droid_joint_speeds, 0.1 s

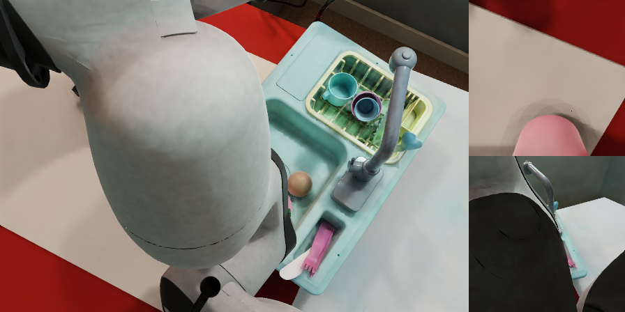R joints -33 23 -11 -142 -33 151 7, 278 -313 55, -35 -14 -93, 42 -91 -3, 40. Camera 300 -257 828, -14 25 -96, 87 49 0

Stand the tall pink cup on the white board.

[-0.02, 0.00, 0.01, 0.01, 0.04, 0.00, -0.03, 0.50]
